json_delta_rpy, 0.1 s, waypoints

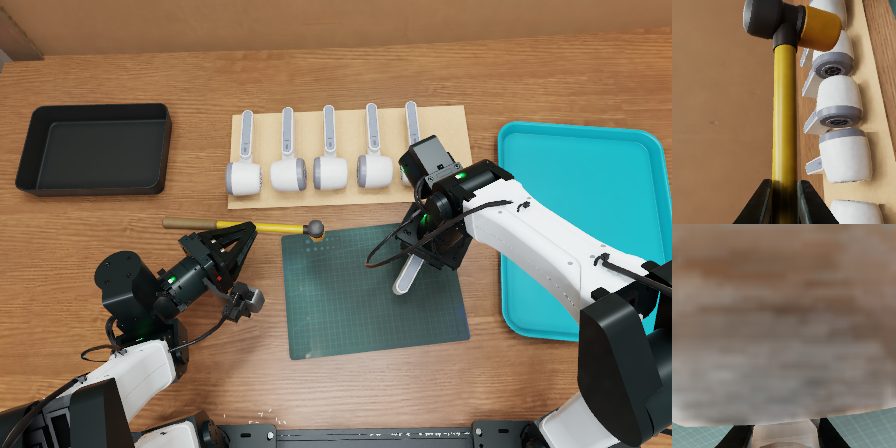R 293 -84 59, 0 13 -99, -49 -86 -11, 21. L 303 182 142, 69 -70 -15, -20 2 -98, 13. Camera 65 39 801, 35 2 -94, -1 -100 -2

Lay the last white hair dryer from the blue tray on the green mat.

{"right": {"position": {"x": -14.8, "y": 15.2, "z": 0.0}, "rotation": {"roll": 0.7, "pitch": -1.2, "yaw": -4.9}, "grip": 0.00}, "left": {"position": {"x": -0.8, "y": 0.1, "z": 0.2}, "rotation": {"roll": 0.3, "pitch": 0.0, "yaw": 0.0}, "grip": 0.00}}
